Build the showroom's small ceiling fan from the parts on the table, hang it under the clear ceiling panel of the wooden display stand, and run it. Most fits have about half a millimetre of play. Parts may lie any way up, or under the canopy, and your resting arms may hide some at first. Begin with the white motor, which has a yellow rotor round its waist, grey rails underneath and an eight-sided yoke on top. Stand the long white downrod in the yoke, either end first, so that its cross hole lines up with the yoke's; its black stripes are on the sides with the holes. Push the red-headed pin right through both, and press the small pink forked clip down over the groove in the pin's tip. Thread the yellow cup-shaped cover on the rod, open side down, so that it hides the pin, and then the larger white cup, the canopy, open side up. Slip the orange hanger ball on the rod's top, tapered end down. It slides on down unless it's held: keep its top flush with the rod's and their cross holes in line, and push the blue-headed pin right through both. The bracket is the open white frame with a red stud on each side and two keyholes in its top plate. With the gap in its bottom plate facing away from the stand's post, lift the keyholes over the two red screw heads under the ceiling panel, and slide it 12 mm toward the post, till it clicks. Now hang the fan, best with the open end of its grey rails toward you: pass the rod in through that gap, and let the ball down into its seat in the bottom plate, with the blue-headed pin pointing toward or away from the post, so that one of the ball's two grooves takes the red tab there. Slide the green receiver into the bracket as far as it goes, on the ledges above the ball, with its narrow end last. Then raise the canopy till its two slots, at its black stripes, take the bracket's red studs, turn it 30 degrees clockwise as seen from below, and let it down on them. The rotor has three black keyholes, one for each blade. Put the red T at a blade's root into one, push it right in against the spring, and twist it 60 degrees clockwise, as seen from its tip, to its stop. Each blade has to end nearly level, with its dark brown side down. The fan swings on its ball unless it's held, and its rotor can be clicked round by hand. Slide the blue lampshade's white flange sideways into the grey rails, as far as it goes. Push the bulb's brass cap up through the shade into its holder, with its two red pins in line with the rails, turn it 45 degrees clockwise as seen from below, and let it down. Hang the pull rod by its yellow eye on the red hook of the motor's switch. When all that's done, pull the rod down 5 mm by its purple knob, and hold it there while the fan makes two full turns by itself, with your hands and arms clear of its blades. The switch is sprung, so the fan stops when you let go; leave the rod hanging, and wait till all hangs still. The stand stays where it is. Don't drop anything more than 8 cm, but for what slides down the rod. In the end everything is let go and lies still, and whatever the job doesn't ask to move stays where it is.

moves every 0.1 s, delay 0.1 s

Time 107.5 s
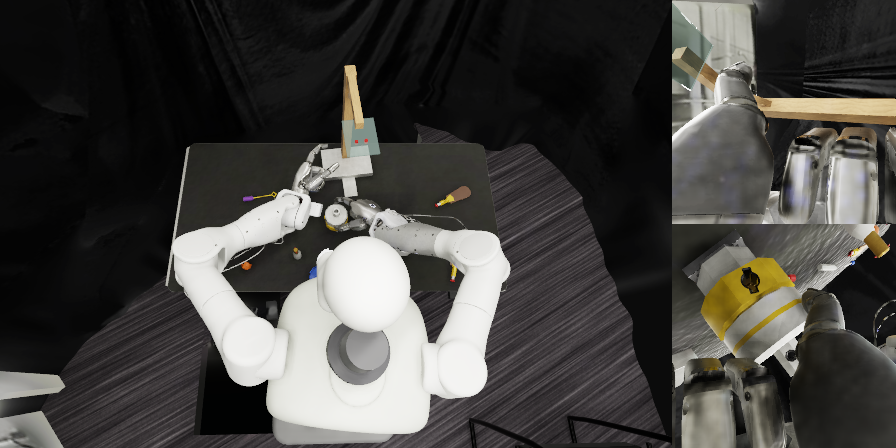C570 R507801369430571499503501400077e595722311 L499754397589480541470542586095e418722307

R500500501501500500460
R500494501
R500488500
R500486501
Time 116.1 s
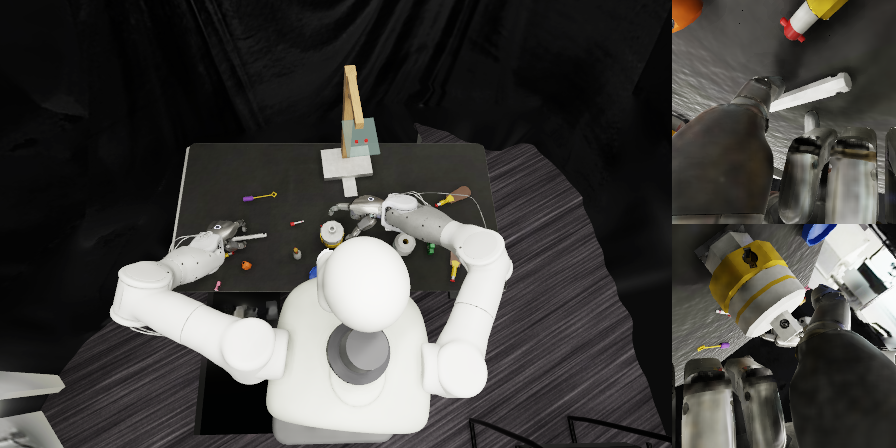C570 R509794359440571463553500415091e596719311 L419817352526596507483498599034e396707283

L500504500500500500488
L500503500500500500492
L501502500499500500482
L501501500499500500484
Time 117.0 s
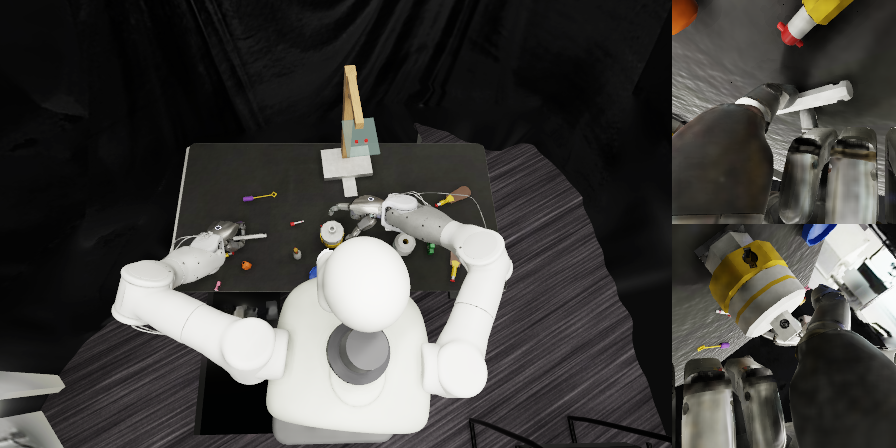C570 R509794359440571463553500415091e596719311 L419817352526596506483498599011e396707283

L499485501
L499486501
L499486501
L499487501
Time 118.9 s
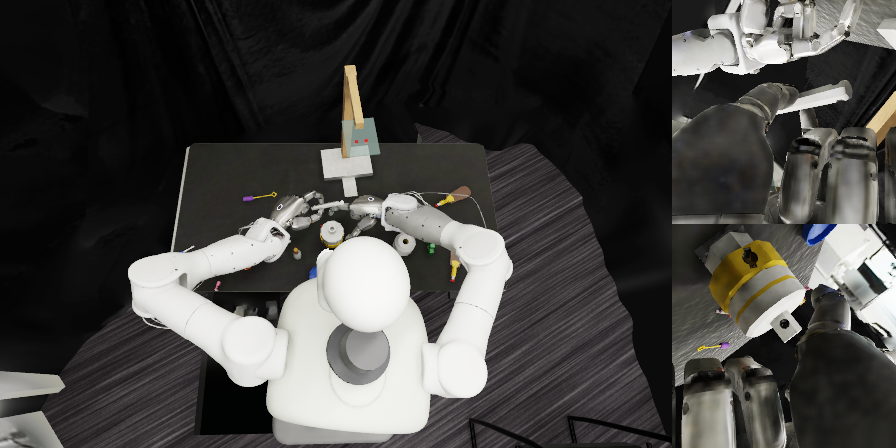C570 R509794359440571463553500415091e596719311 L495763363587543525485475596011e400714289

L527461492503500485493e506511504
L509487497500500494493e502504502
L501499499
hold
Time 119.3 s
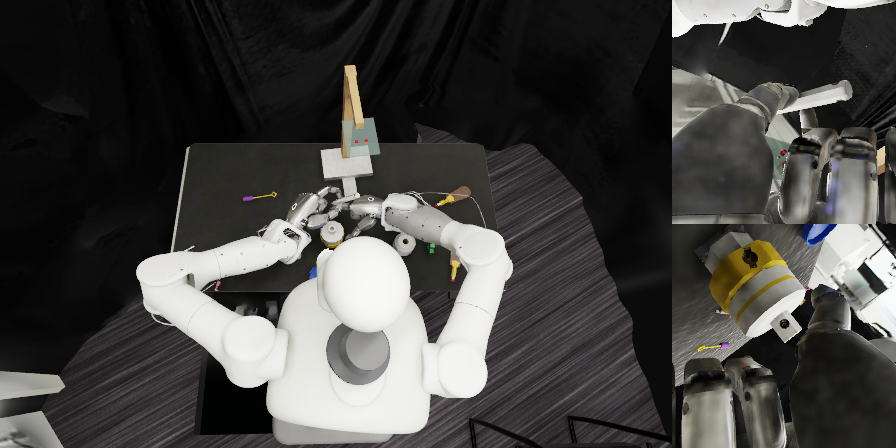C570 R509794359440571463553500415091e596719311 L506749360594524526481474595011e402718291

hold
hold
R502497502e502498499
R506488505502504500500e510492496
R511475509505508500500e520483491
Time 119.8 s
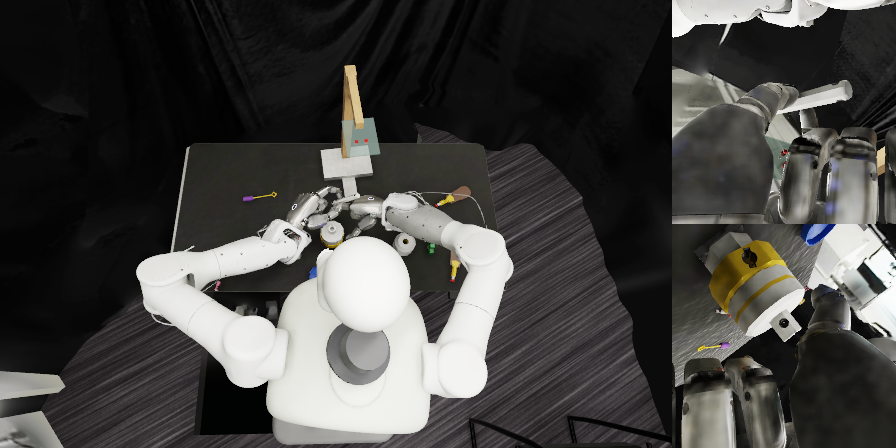C570 R510793359440571464552501415091e598718311 L506749360594524526481474595011e402718291

R516462513507510500500e527478486
R518452512508512501500e532476481
R518445510509514502500e533475475
R517440506510514503500e533476471
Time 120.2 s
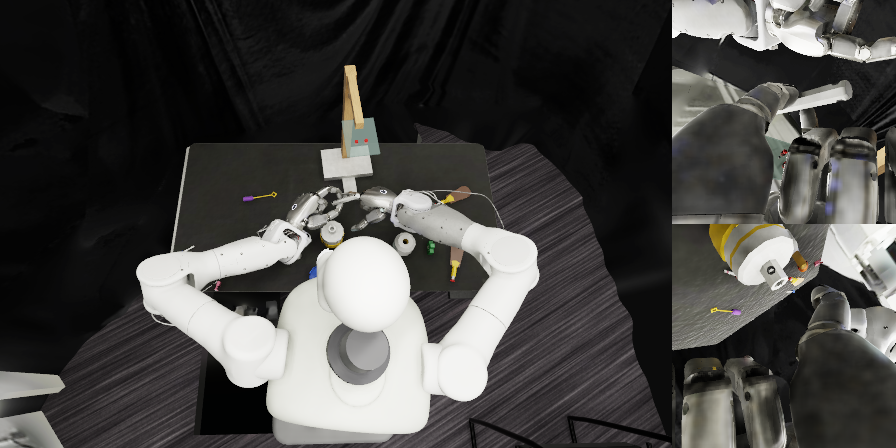C570 R516775363434573481538510408091e610709304 L506749360594524526481474595011e402718291

R515438500510513504500e530479468
R513441496509512504500e526484468
R511449494508511504500e521489471
R508461493506508503500e515492478
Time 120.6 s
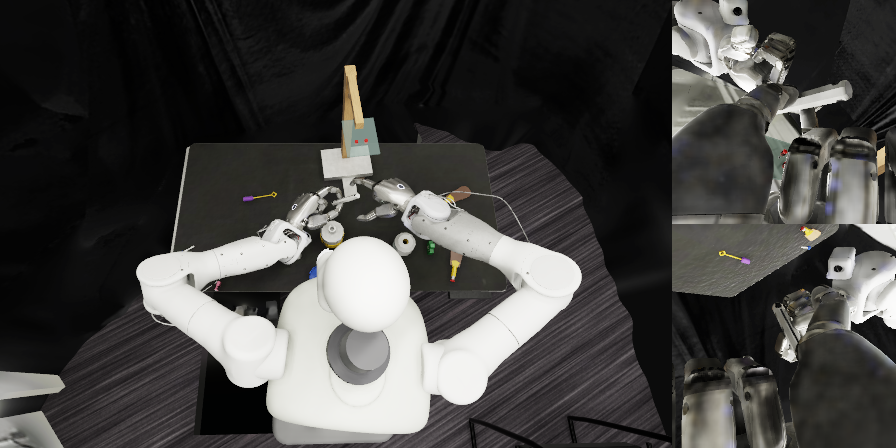C570 R522749362428570504519525405091e622701292 L506749360594524526481474595011e402718291

R504478495503504502500e508496487
R502492499e503499495
hold
hold
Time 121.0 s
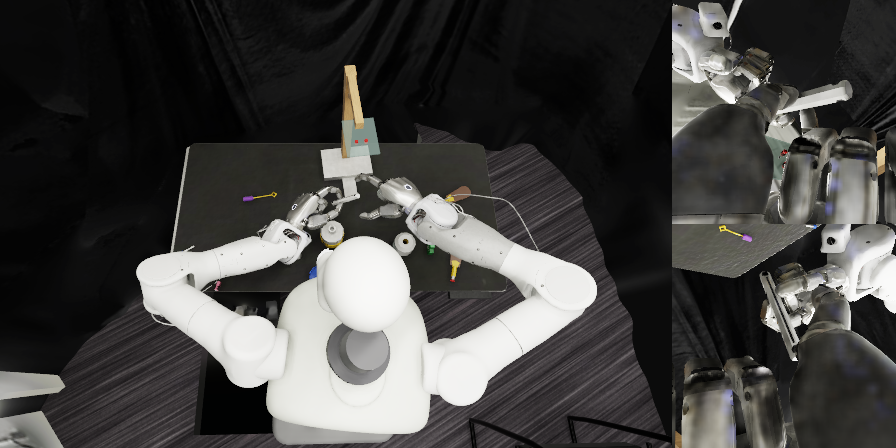C570 R524741360427568511513529405091e626699287 L506749360594524526481474595011e402718291

hold
hold
R496499500501500500460
R492499500501500500460
R493500500500500500465
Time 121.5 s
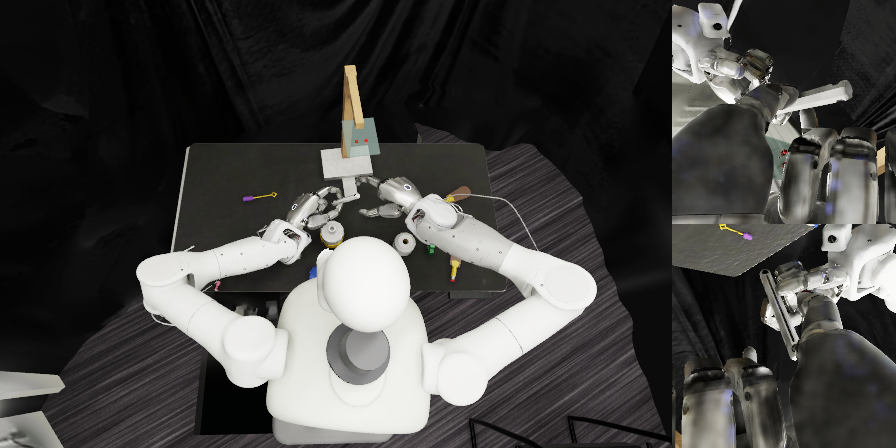C570 R523741361427567512513530405060e625699287 L506749360594524526481474595011e402718291

R493500500500500500482
R493500500500500500495
R493500500
R495500500
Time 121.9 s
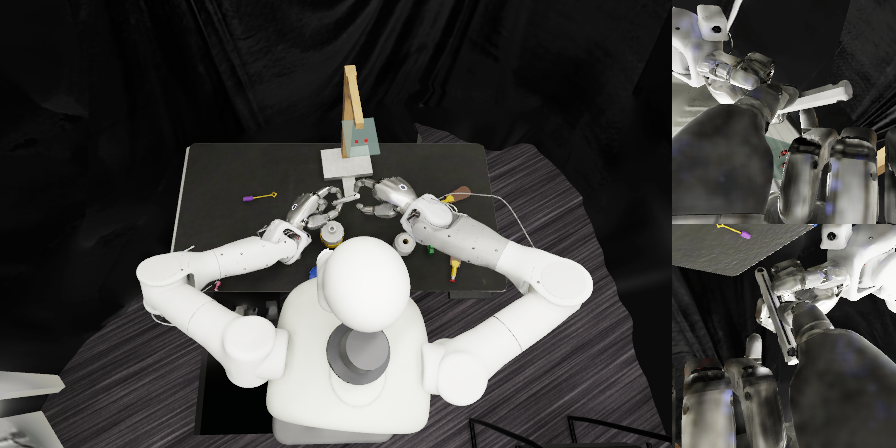C570 R520741361427567512513530405032e624698289 L506749360594524526481474595011e402718291

R496500499
R495500500
R495500500
R496500500
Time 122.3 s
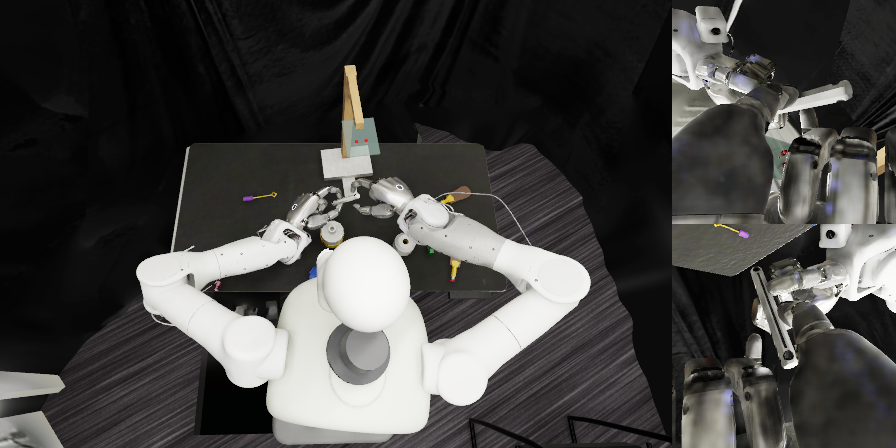C570 R518741360427567511513530405032e623698291 L506749360594524526481474595011e402718291

R496500500
R496500500
R496500500
R496500500
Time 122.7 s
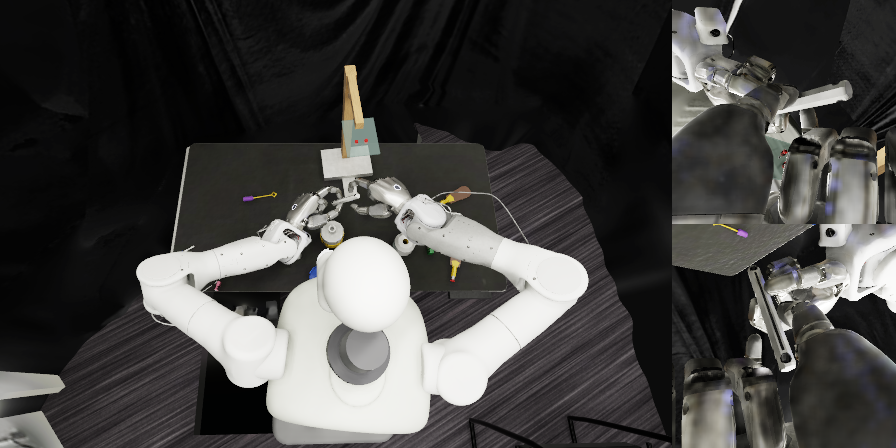C570 R516741360427567511513530405032e622698292 L506749360594524526481474595011e402718291

R496500500
R496500500
R497501500
R496501500500500500494
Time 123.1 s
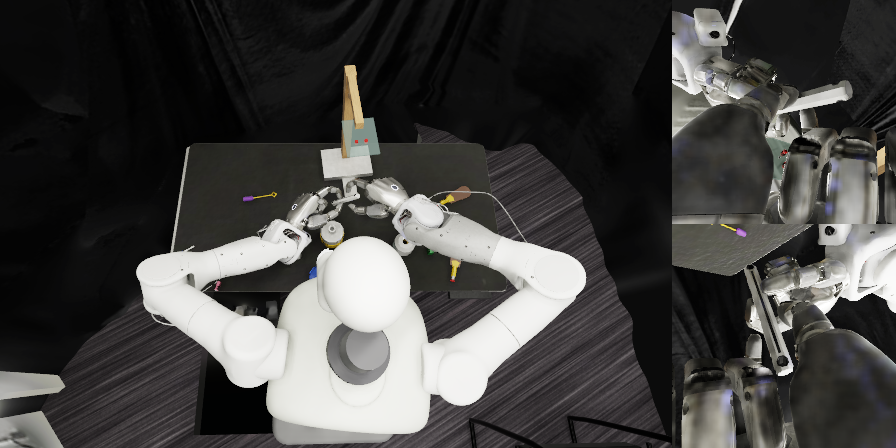C570 R515741360427567511513530405032e621697293 L506749360594524526481474595011e402718291

R496500500500500500494
R498500500
R498500500500500500492
R498500500500500500491
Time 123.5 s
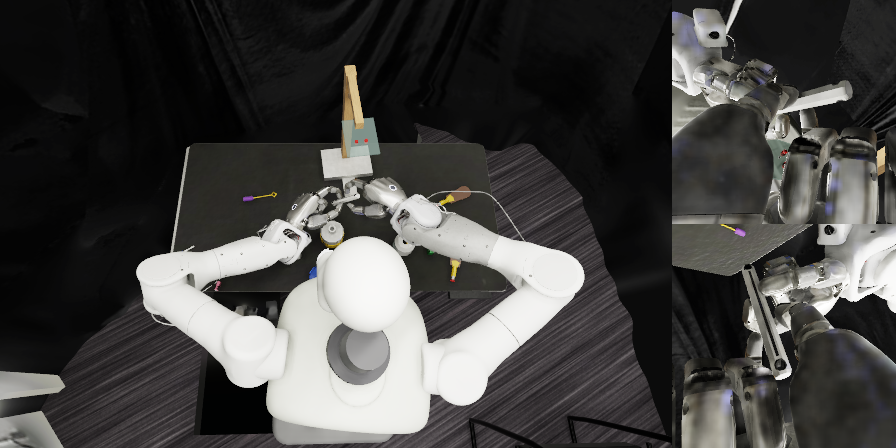C570 R513741360427567511513530405024e620697294 L506749360594524526481474595011e402718291

R499500501500500500480
R500500501500500500484
R500500500500500500491
R500500500500500500491
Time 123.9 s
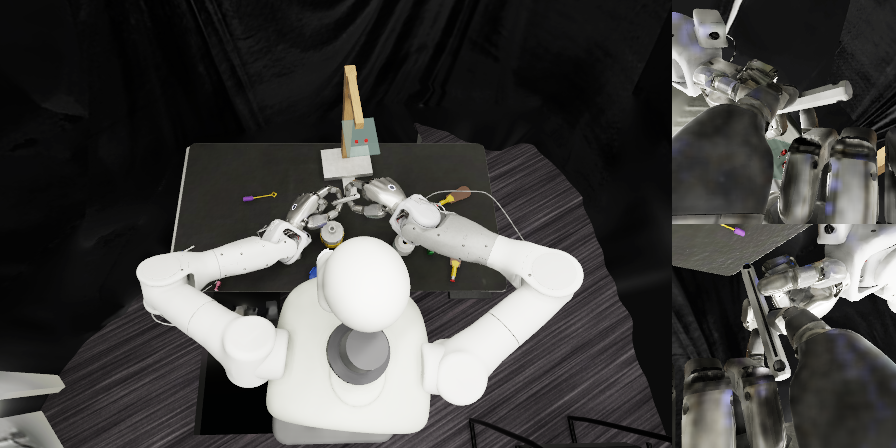C570 R513741360427567511513530405012e620697294 L506749360594524526481474595011e402718291

R500500500500500500491
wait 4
L500500500500500500525
L500500500500500500525
L500500500500500500515
hold
hold
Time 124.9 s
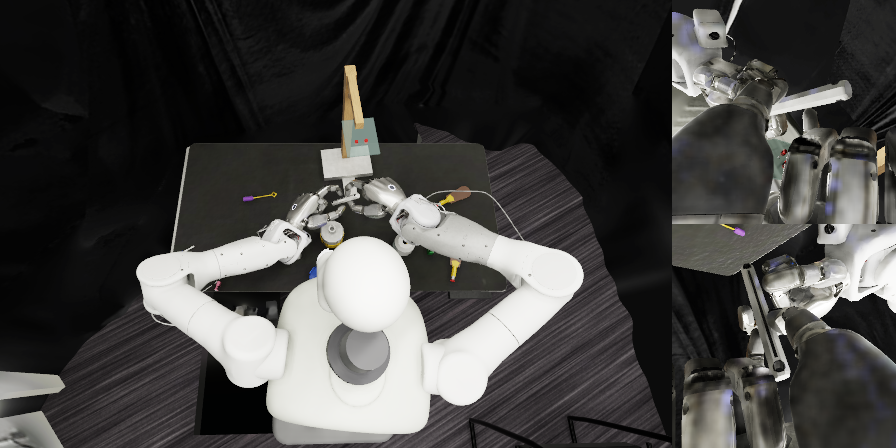C570 R513741360427567511513530405012e620697294 L506749360594524526481474595030e402718291

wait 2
L497498499
L493496497
L492496496
L493497497
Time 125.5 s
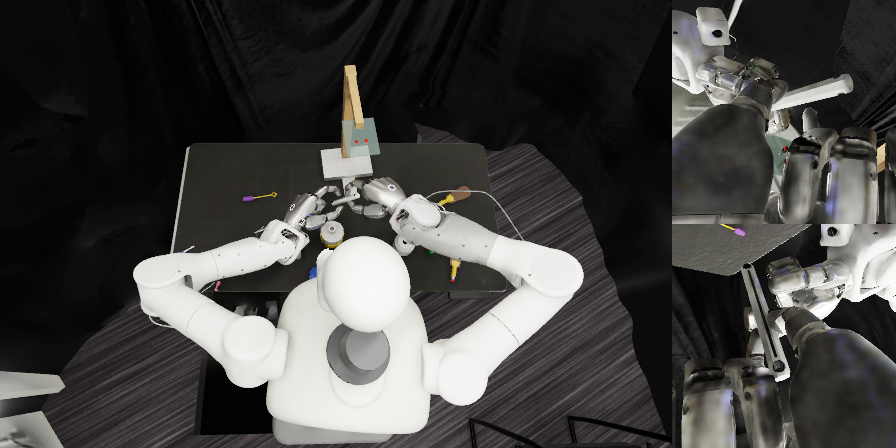C570 R513741360427567511513530405012e620697294 L504748359594524526481474595030e401717289

L494497497
L495497497
L496498498e496503492
L496498498e497504492
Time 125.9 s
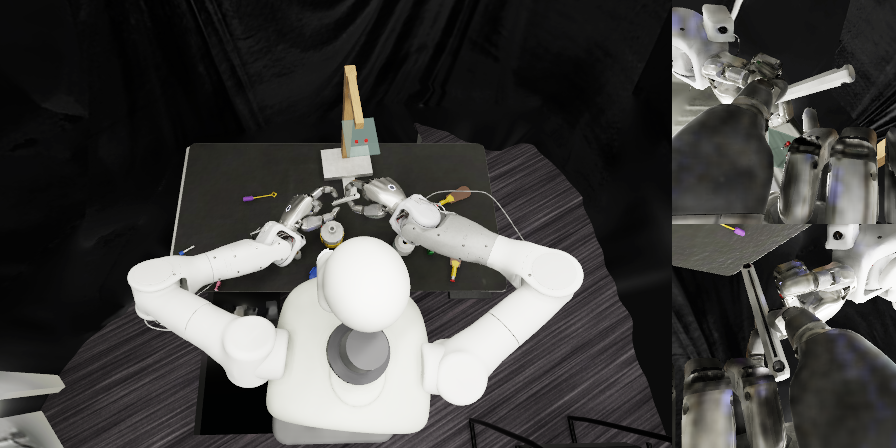C570 R513741360427567511513530405012e620697294 L502747358594524526481474595030e399716287

L496500498
L496498499
L497498498
L497498498
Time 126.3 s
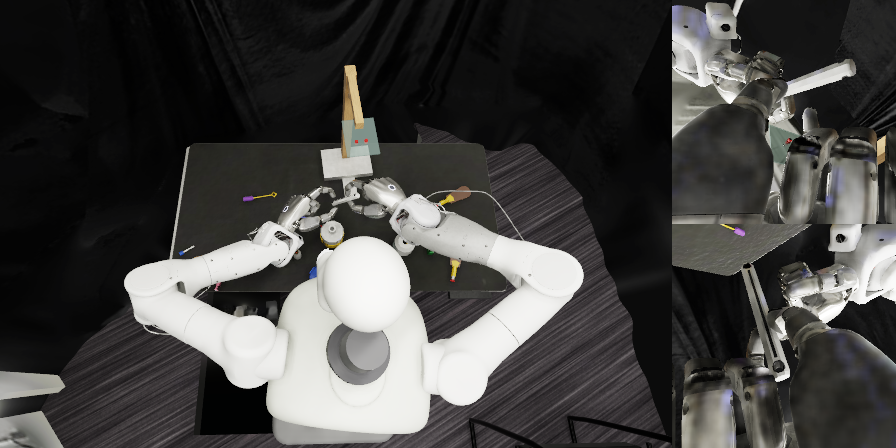C570 R513741360427567511513530405012e620697294 L500746357594524526481474595030e398716284

L496498498
L496498498
L497498499
L497498499
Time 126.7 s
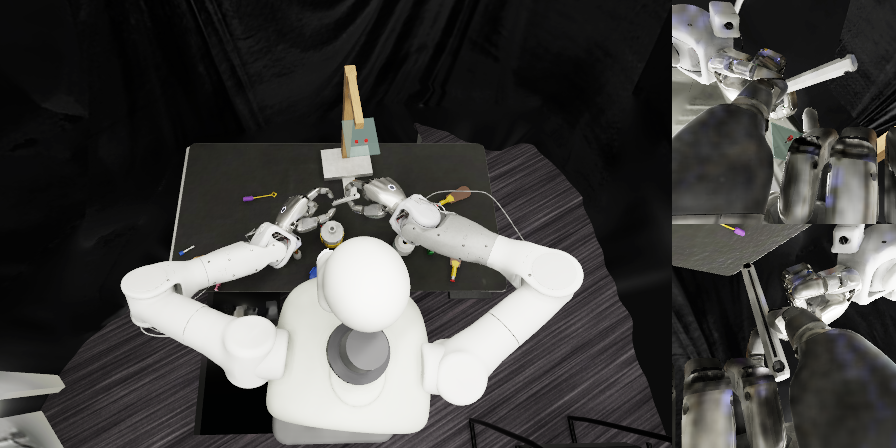C570 R513741360427567511513530405012e620697294 L499745356594524526481474595030e397715283

L497499498e498503493
L497499498e498503493
L496500498
L497498499
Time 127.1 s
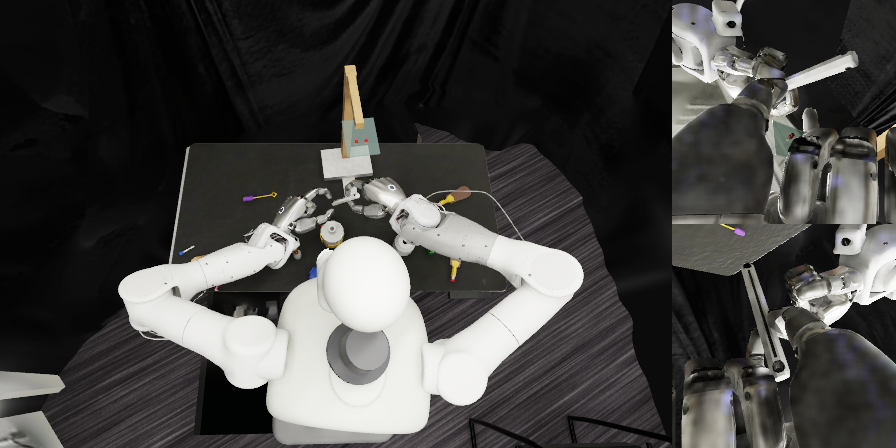C570 R513741360427567511513530405012e620697294 L498745355594524526481474595030e396715281

hold
hold
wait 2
L491497497500501501500e496490495
L470490490e487470480
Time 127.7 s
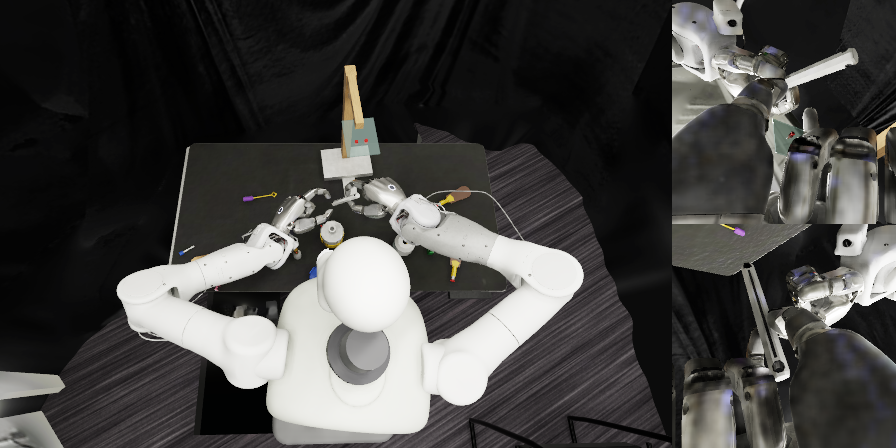C570 R513741360427567511513530405012e620697294 L496744355594524525481474595030e395713279

L454482487e484460467
L462483490500499500500e488470470
L483492497e496488486
L497498500
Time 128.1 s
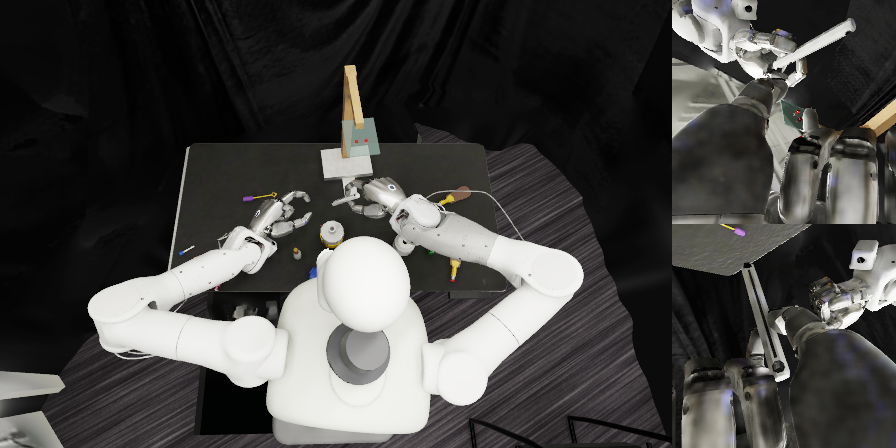C570 R513741360427567511513530405012e620697294 L482739350594525525482474595030e391702269

hold
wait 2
R497504499501497497491e497499503
R489514497501490491491e489497512
R480526494501483484491e479495521
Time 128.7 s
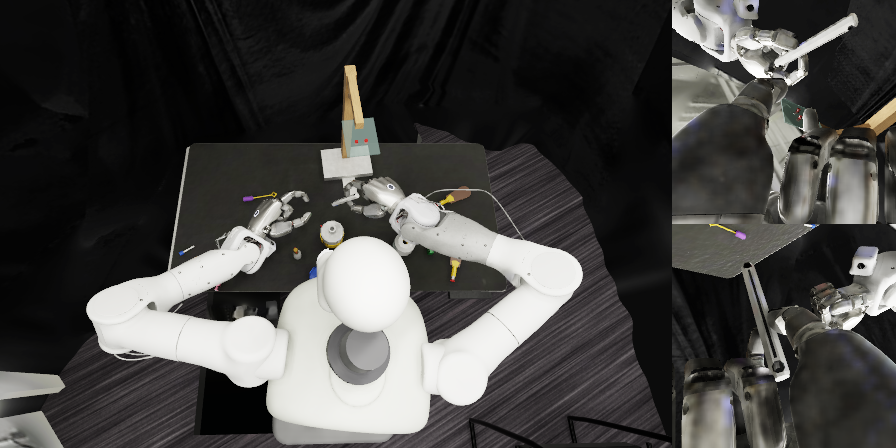C570 R512742360429570509518530406012e618697296 L482738350594525525482474595030e391701269

R477535492501478479491e470495527
R478539490500476476491e465495528
R483538490499477475491e462496526
R489533491499480477491e464497522
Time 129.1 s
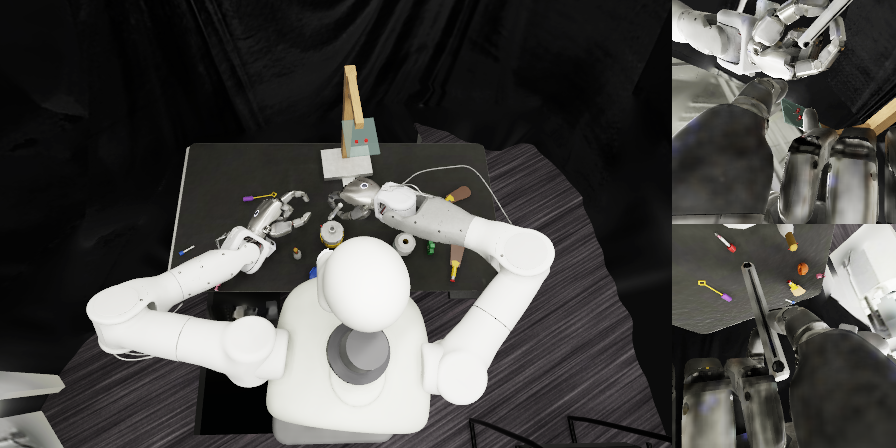C570 R503757357457590491555519419012e606695306 L482738350594525525482474595030e391701269

R493525492499485482491e470498516
R496514495498491489491e481499509
R499505498499497496491e493500504
hold
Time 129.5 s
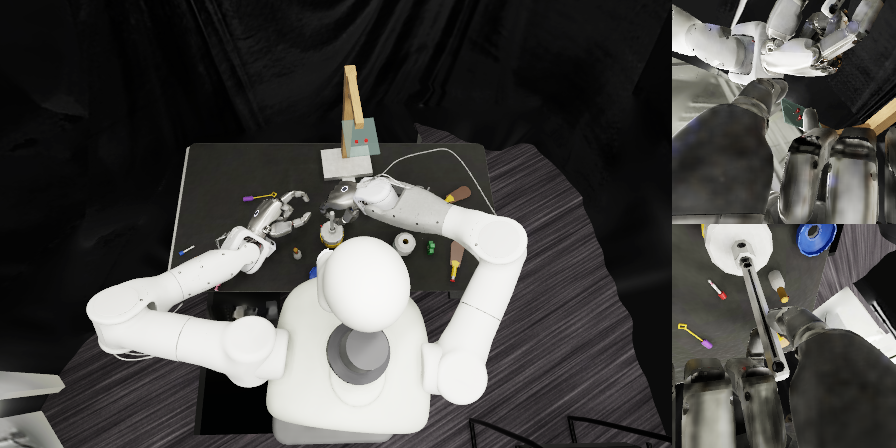C570 R500766355480597484572503431012e595694311 L482738350594525525482474595030e391701269

hold
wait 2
R500502501
R500503501501499501491
R500504500
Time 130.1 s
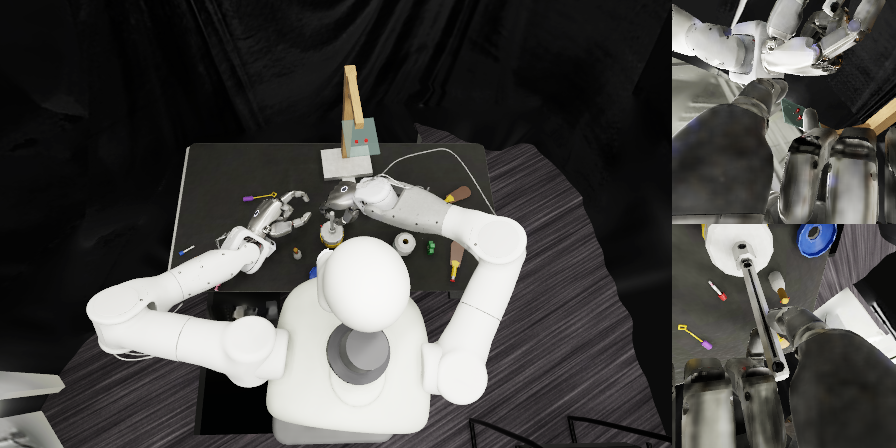C570 R500767355480597484573504431012e594694312 L482738350594525525482474595030e391701269

R500504499
R500503499
R500503500
R500504500
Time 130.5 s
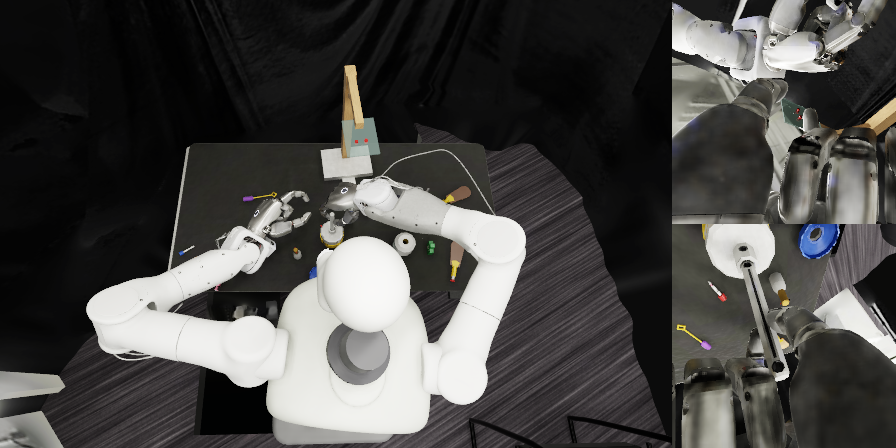C570 R500768355480597485573504432012e594695312 L482738350594525525482474595030e391701269

R500504500
R500504500
R500504500
R500504500
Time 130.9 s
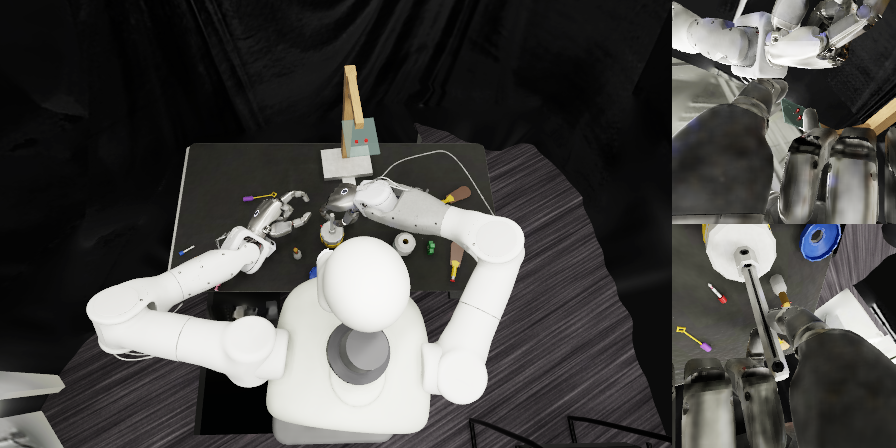C570 R500770355480597484573504432012e594696312 L482738350594525525482474595030e391701269

R500505500
R500505500
R500504500
R500504500
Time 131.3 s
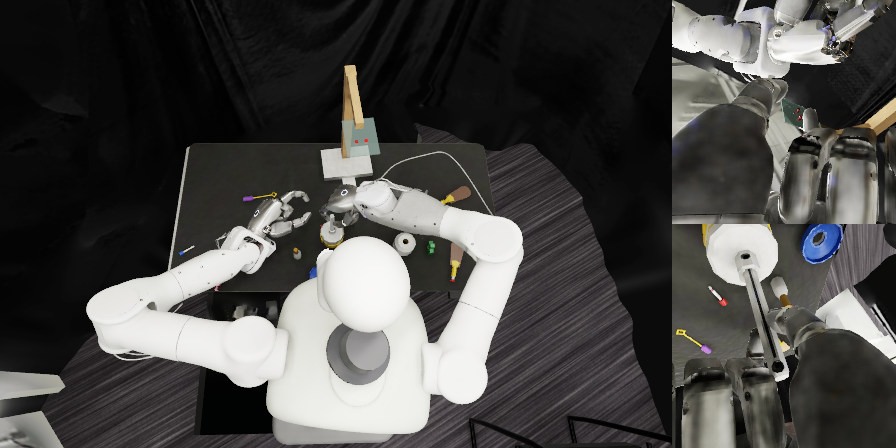C570 R500772355480597484573504432012e594697312 L482738350594525525482474595030e391701269

R500504500
R500502500
hold
hold
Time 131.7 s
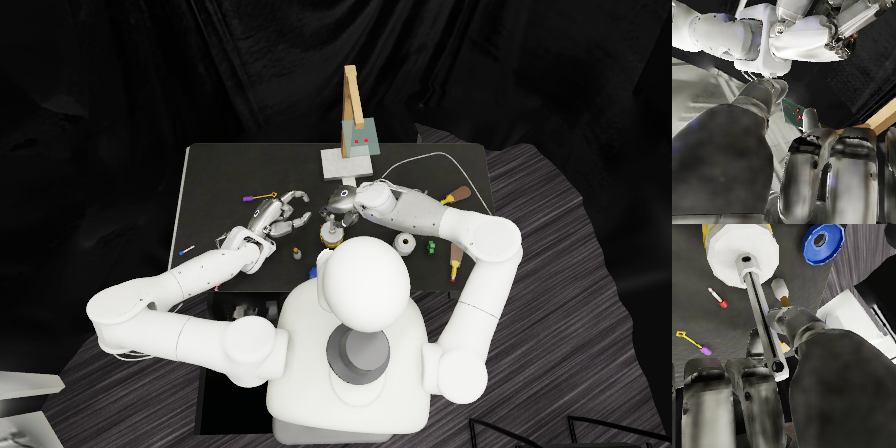C570 R500773355480597484573504432012e594698312 L482738350594525525482474595030e391701269

hold
R500501500500500500521
R500501500500500500521
R500500500500500500514
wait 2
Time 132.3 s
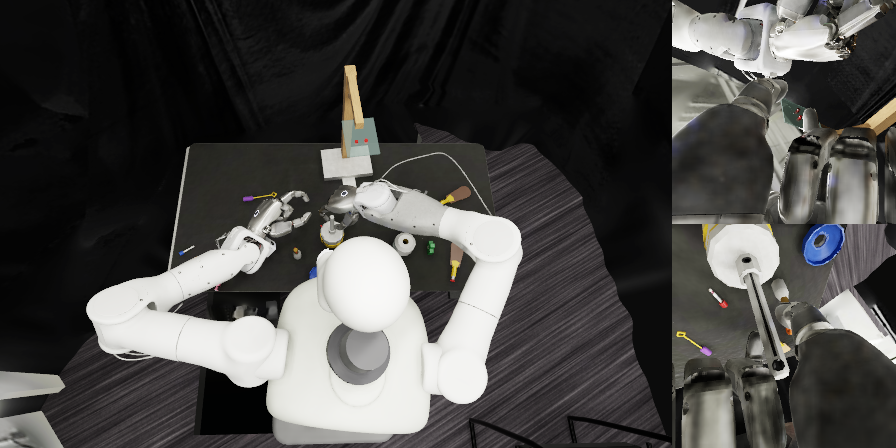C570 R500773355480597484573504432027e594697312 L482738350594525525482474595030e391701269

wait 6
R495491496e500496499
R488476488e500488498
R488474486e500486497
R495488494e500494499
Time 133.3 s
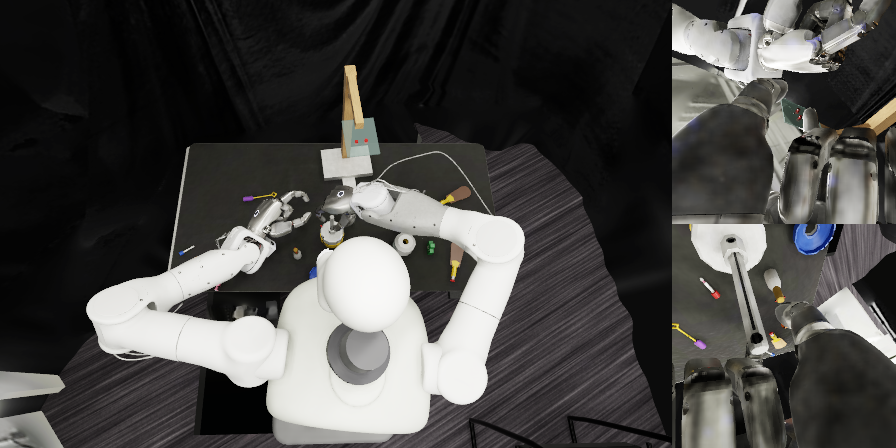C570 R497767351480597484573504432027e594695312 L482738350594525525482474595030e391701269

R499498499
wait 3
L499502500
L498503500
hold
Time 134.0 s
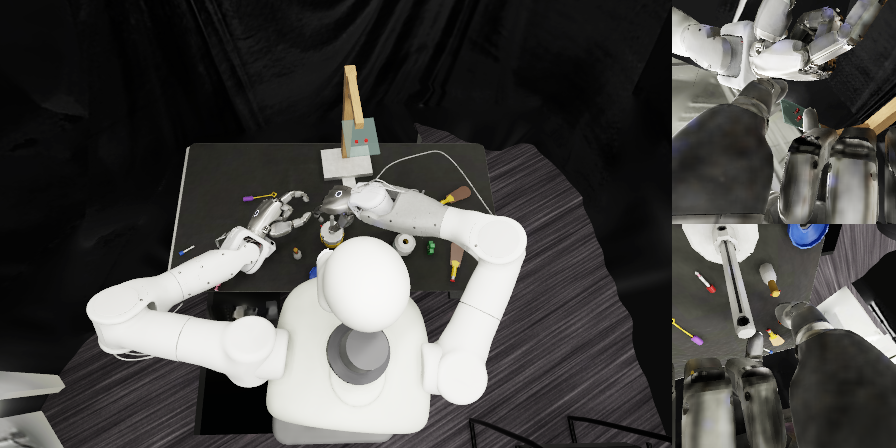C570 R496765350480597485573504432027e594694312 L482739350594525525481474595030e391701269

hold
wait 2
L485526504493494504500e499500498
L448582507477483513500e498499492
L417617496467476519500e497497488
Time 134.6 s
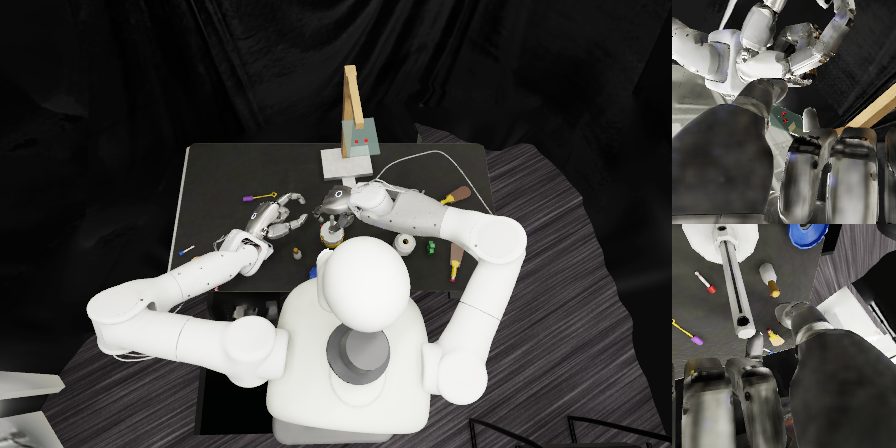C570 R496765350480597485573504432027e594694312 L475750351590533529475483595030e391701268

L429592485474481516500e498497491
L470537490489493507500e499498497
L496505498
hold
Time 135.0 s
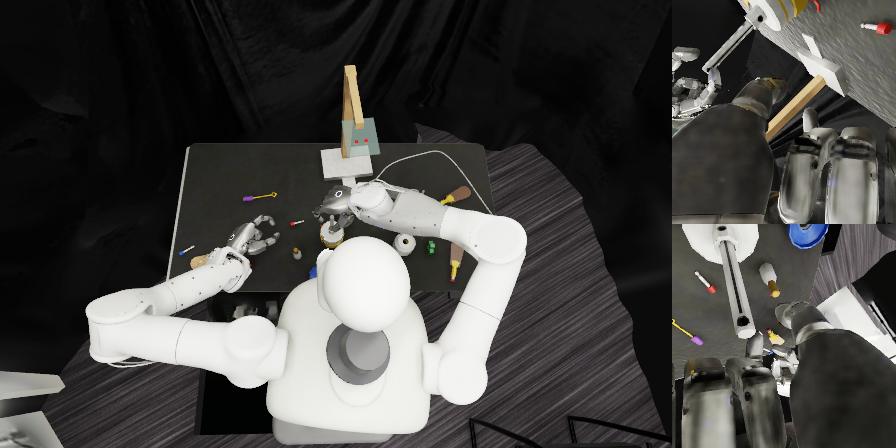C570 R496765350480597485573504432027e594694312 L453779347576556533456506590030e390701265

hold
hold
L502506502499501501500e501503504
L506522507496502505500e504511516
L511540513492504510500e508519530
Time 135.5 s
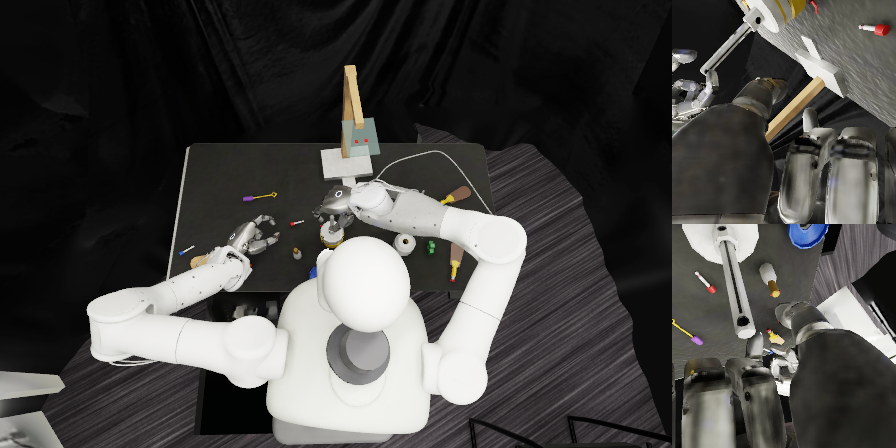C570 R496765350480597485573504432027e594694312 L454782348575559532457506590030e391702267

L515549519491506515500e514522540
L515551524493507520500e521521547
L512545528495507523500e526516548
L509533530498506523500e527510544
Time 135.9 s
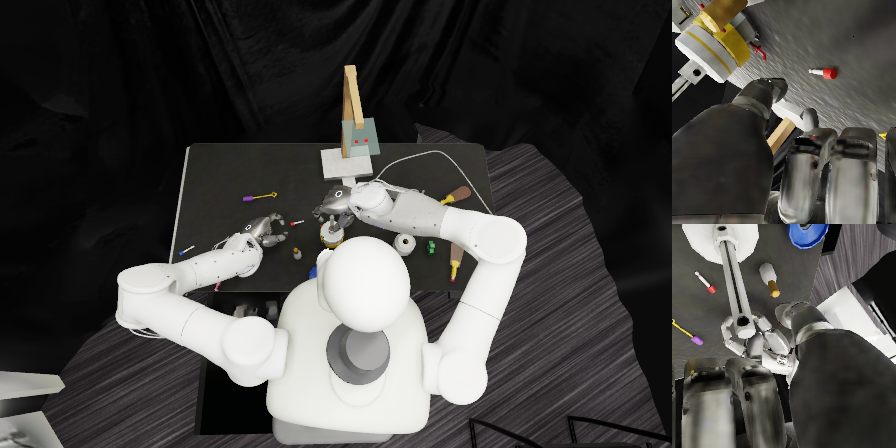C570 R496765350480597485573504432027e594694312 L458803357558580517462507592030e397710284

L505520528501504520500e524505534
L503509519501503512500e516502520
L502503507500501504500e506501508
hold
